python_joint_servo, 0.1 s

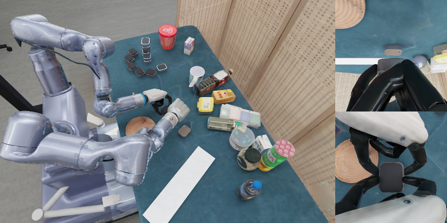R joints 63 -75 12 -90 -58 28 4, 415 -33 121, -31 50 -81, 85 52 0, 39, tips 9 94 120, -3 127 144, -13 80 91, -31 83 85, -46 81 73. L joints -125 -109 -9 -75 -64 85 -5, 405 -16 103, 37 -58 -73, 84 54 0, 46, tips 13 93 120, 31 132 139, 33 73 86, 42 80 64, 57 79 56. Camera 252 -503 907, 17 50 -85, 95 -32 0
right.servo_j([1.098, -1.315, 0.208, -1.565, -1.004, 0.486, 0.062])
right.gripper.move(0.039)
right.move_thumb(0.009, 0.094, 0.120)
right.move_index(-0.003, 0.127, 0.144)
right.move_middle(-0.013, 0.080, 0.091)
right.move_ring(-0.031, 0.083, 0.085)
right.move_little(-0.046, 0.081, 0.073)
left.servo_j([-2.173, -1.904, -0.153, -1.301, -1.117, 1.490, -0.096])
left.gripper.move(0.046)
left.move_thumb(0.013, 0.093, 0.120)
left.move_index(0.031, 0.132, 0.139)
left.move_middle(0.033, 0.073, 0.086)
left.move_ring(0.042, 0.080, 0.064)
left.move_little(0.057, 0.079, 0.056)

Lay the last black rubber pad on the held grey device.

right.servo_j([1.100, -1.312, 0.207, -1.567, -1.002, 0.487, 0.062])
right.gripper.move(0.052)
right.move_thumb(0.008, 0.093, 0.121)
right.move_index(-0.003, 0.129, 0.144)
left.gripper.move(0.026)
left.move_index(0.031, 0.131, 0.139)
